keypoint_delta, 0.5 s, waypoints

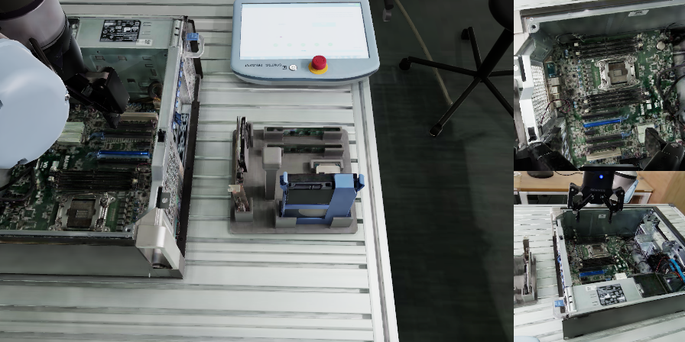R -243 509 343, -3 100 0, -98 -3 18, 88. Camera 734, -1 89 46, 100 1 0

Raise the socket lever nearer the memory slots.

R503580496475504468528494575
